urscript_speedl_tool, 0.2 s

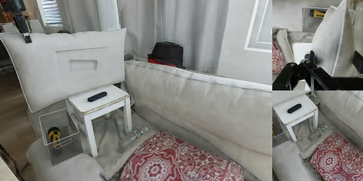R -456 90 686, 8 99 -7, -59 10 80, 68. Camera 692, -3 45 89, 100 7 0

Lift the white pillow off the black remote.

speedl(in_tool([0.001, 0.003, 0.002, 0.00, 0.02, -0.01]), a=5)
rq_move(172)
